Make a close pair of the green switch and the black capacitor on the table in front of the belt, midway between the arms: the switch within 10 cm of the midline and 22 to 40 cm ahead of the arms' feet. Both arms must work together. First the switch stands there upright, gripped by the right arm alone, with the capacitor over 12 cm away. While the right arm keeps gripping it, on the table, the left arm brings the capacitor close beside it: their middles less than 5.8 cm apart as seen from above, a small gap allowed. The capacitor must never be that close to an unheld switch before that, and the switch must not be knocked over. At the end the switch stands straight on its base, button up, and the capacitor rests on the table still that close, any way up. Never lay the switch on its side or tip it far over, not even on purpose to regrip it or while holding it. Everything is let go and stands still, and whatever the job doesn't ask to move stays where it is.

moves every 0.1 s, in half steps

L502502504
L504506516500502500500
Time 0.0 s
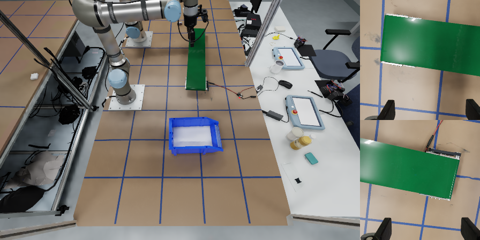C561 R516662474507600497514496401087 L518674595505600507510506401087

L509516536500504502500
L513526562500508502500
L518538588500512502500
L520548616500514504500
L519558640498518504500
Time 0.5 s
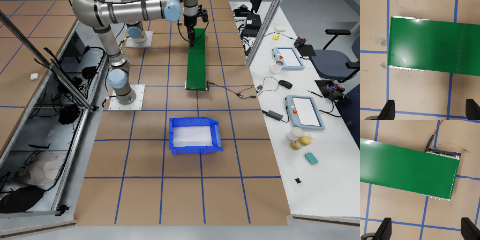C561 R516662474507600497514496401087 L520678605504600507505507400087

L515566664498520504500
L507574684498524504500
L496580702498526504500
L482586716498528506500
L466592729498530506500
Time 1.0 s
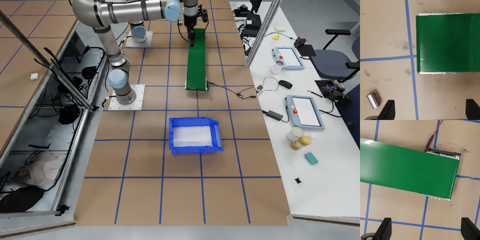C561 R516662474507600497514496401087 L521688630502600506494506400087

L450594735496530506500
L455574681498524504500
L441574681496524502500
L427576683496526502500
L408582696496528502500
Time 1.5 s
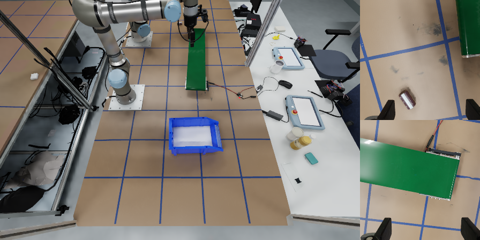C561 R516662474507600497514496401087 L513701663501600504479504402087

L390588704496530502500
L374590702496530502500
L362588693496530502500
L353586679496530502500
L351580661498528502500
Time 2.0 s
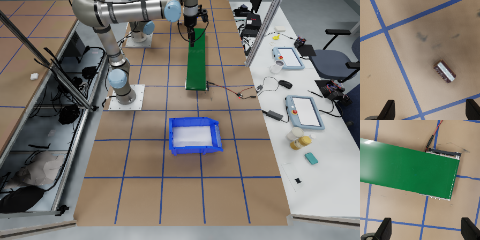C561 R516662474507600497514496401087 L495715693500600501464501407087

L353574643498528500500
L356568623498524500500
L366562605498522500500
L380554586498520500500
L395544568498516500500
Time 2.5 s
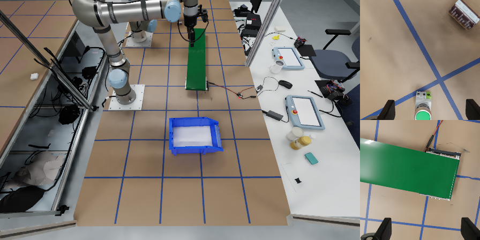C561 R516662474507600497514496401087 L474724711500600500452500412087

L415536552498514500500
L439524535500510500500
L460516523500506500500
L478510512
L488506506
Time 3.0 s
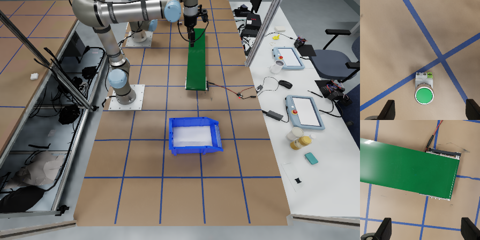C561 R516662474507600497514496401087 L466728717500600500448500414087

L494502504
hold
hold
hold
hold
hold
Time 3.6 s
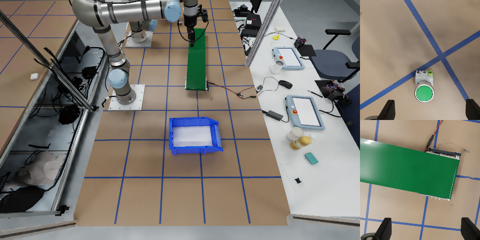C561 R516662474507600497514496401087 L465728717500600500448500415087

L502512500500502500474
L504524500500504500474
L504536502500506500474
L504542502500506500490
L506540502500506500488
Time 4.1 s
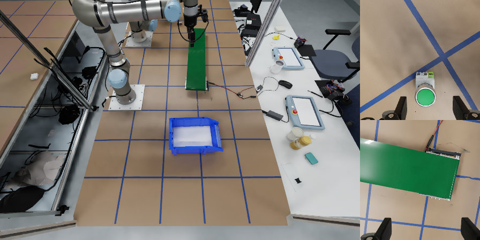C561 R516662474507600497514496401087 L465732717500600500447500415061

L506542502500506500500
L506544502500506500500
L506546502500508500500
L506548502500508500500
L506542502500508500500
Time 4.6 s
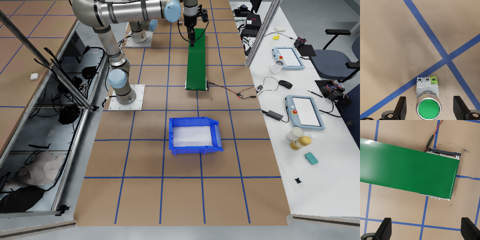C561 R516662474507600497514496401087 L466738718500600500444500417062

L504534500
L504526500
L502516500
L502510500
L502506498500500500460
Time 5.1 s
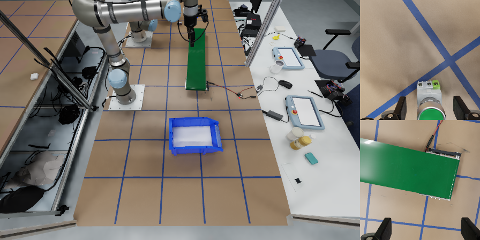C561 R516662474507600497514496401087 L466742718500600500442500418062

L502502498500500500460
L502502498500500500460
hold
L500500500500500500460
L500498500500500500466
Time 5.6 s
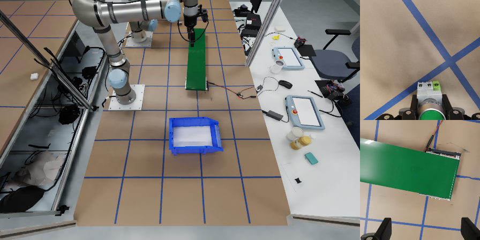C561 R516662474507600497514496401087 L466742718500600500442500418031

L498488494500500500469
L496478490500500500469
L494468486500500500469
L492464482
L488464476
